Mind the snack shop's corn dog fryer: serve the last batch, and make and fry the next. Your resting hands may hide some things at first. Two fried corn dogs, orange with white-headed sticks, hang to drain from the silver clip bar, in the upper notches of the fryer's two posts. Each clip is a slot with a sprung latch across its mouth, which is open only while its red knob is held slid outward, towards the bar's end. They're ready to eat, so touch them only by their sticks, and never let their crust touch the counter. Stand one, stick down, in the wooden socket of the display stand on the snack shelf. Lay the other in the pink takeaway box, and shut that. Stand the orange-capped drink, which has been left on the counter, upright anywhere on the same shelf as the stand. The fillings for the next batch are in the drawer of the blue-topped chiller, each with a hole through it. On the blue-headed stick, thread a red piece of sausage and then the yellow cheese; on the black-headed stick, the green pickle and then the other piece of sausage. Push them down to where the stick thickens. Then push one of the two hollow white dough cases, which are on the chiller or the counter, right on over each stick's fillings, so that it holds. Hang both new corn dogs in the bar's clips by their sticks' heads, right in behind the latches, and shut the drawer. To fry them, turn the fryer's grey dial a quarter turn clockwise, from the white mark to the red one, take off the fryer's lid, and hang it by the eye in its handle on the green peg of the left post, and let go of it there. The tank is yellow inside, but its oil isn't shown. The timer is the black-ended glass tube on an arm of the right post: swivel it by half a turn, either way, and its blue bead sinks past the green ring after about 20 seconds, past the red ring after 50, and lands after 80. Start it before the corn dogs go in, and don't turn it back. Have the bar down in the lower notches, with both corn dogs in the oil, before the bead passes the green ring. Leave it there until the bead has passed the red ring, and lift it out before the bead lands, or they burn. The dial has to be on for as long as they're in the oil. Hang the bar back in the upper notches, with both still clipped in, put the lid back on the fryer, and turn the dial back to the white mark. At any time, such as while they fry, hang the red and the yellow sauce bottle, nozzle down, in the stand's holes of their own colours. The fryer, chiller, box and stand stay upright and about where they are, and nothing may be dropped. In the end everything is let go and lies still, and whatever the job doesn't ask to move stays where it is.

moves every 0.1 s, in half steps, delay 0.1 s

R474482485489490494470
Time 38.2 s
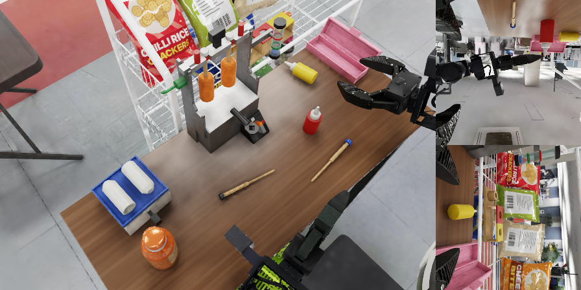C561 R571668398428522566568504573094e659628284 L562658316563486576487401493094e553634210

R449464468480480490470
R422436441480470490473e551494558
R407438417477464490485e549496580
R402446398485462490500
R405450395488464493500
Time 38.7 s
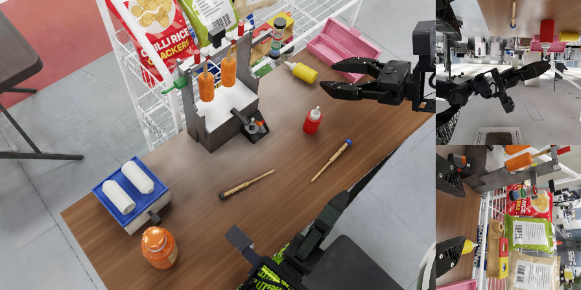C561 R556660385419540543552513585064e666628294 L562658316563486576487401493094e553634210

R408462387491466495500e495508562
R411462390495466496500e488508564
R413476384498466496500
R409474386500466497500
R409480383502466497500
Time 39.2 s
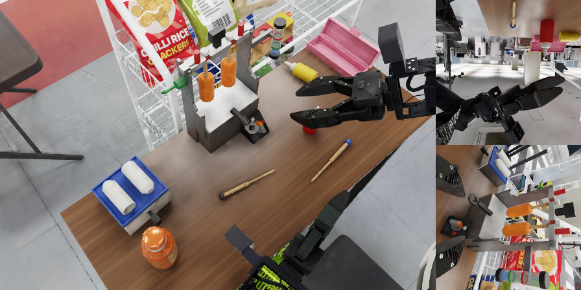C561 R534653357413547516526516595064e662630308 L562658316563486576487401493094e553634210

R409480386504466498500
R412488382505464497500
R409492386508464496500e421508565
R406494386510464497500e408502565
R407498389511462496500
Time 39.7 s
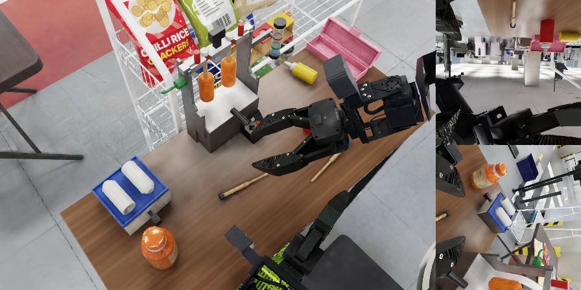C561 R512650328413549491497512599064e644633321 L562658316563486576487401493094e553634210

R404504392512462494500
R402504395514462495500
R409510406512466494500
R415512421512470494500
R436508445510478497500
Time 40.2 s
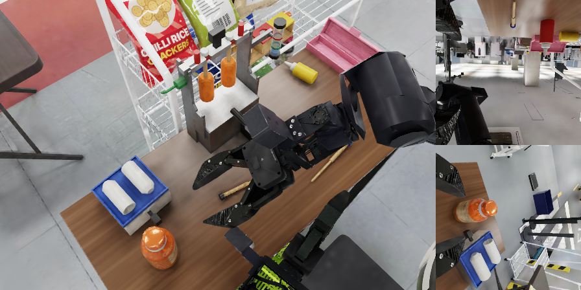C561 R489652302422555470467503594064e618630332 L562658316563486576487401493094e553634210

R456506463507484498500e441468527
R478508483504492498500e468480521
R491500498
R498500499
hold
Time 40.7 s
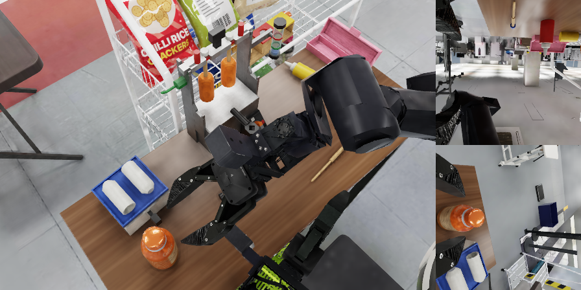C561 R481653296426557465458500591064e606625335 L562658316563486576487401493094e553634210

hold
R483514492
R467528487
R462532483
R466530486
R470524487e472484506
R474522487e474482510
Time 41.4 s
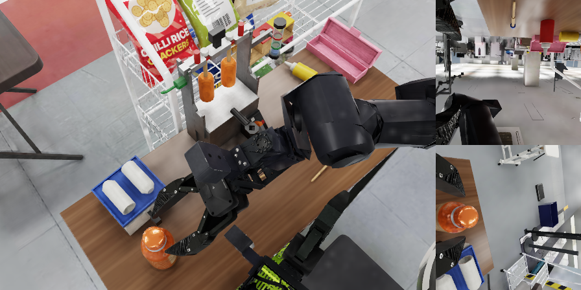C561 R473658293426557465458500591064e602624333 L562658316563486576487401493094e553634210

R484514498
R494506498
hold
hold
hold
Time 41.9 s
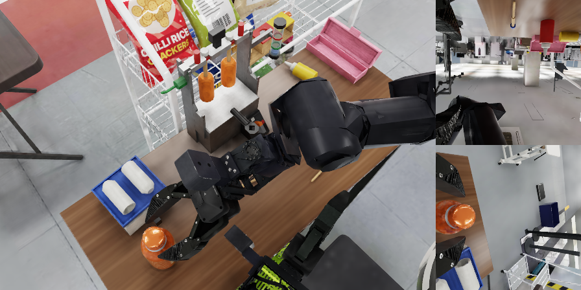C561 R471661292426558466458500591064e599622334 L562658316563486576487401493094e553634210

R501500498500500500460 L500500500500500500460
R501500498500500500460 L500500500500500500460
R500500500500500500460 L500500500500500500460
R500500500500500500461 L500500500500500500460
R500500500500500500464 L500500500500500500473
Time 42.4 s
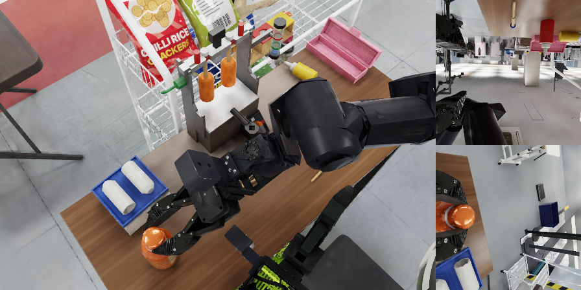C561 R471661292426557466458500591037e599622334 L562658316563486576487401493056e553634210

R500500500500500500464 L500500500500500500483
R500500500500500500464 L500500500500500500492
hold
hold
hold
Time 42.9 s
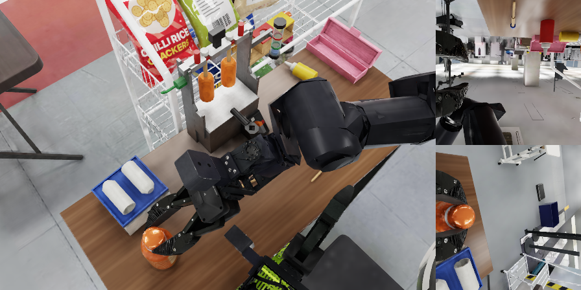C561 R471661292426557466458500591037e599622334 L562658316563486576487401493035e553633210

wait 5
R500472500
R502442501
R515418517500504503490
R528412532499508504490 Le476496481
R561426561499512504490e546502541 Le470494477
R584432581500516503490e567508547 L502504494
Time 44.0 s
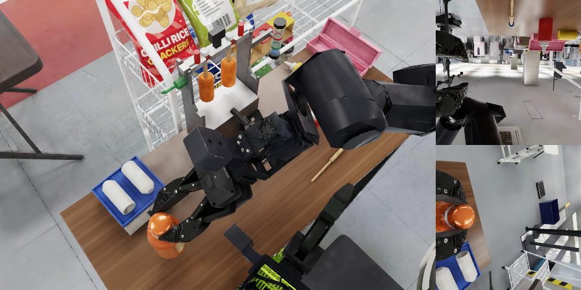C561 R477648296425558468461501592037e601622337 L562658317563486577487401493035e551633209

R594438597502520501490
R595436590499520504490
R599448591499520504490e585514518 Le466492476
R600456596500522503490e586508520 Le458490472
R601464602500522503490 L504506495
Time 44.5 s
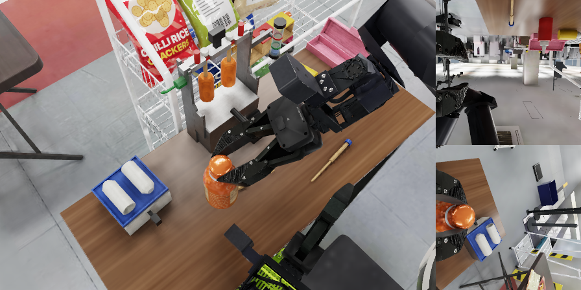C561 R502636317422559481477501597037e620625343 L562657316563486577487401492035e547632206

R601468602502522504490
R605480603500524503490 L498498503e466492481
R603482601500526503490 Le459488478
R603488606502526501490 L501506496
R601488607502524501490e636454515
